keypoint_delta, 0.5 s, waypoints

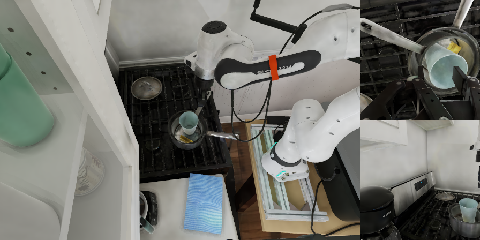R 89 680 554, -3 100 2, -3 2 -100, 45. Camera 966, 0 83 55, 100 0 0

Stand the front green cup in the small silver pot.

R497498500501499505500500496
